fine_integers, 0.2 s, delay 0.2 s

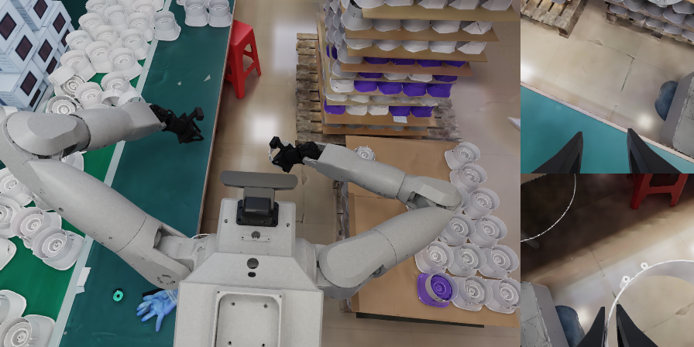R 496 -49 377, 26 61 -75, 90 -43 -4, 9. L 531 253 490, 25 -56 -79, -92 -39 -2, 35. Camera -187 -15 1496, 49 2 -87, 5 -100 1
49616,-4929,37715,-22155,-13748,-8050,918,53058,25307,49030,22357,-14922,7731,3514

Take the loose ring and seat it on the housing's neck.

53587,-10307,36160,-23340,-12142,-8663,0,49031,30054,49207,23199,-13798,8195,3630
